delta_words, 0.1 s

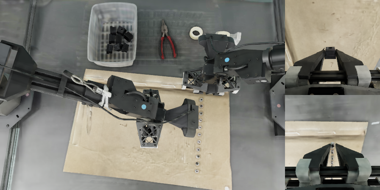R 158 743 196, 0 100 0, 100 0 -10, 7. L -9 736 95, 1 100 -1, -4 -1 -100, 23. Camera 788, -4 97 24, 100 4 0

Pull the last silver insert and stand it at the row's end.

R down 4 near 1 tipaway 0 close 7 L down 3 tipaway 0 close 23
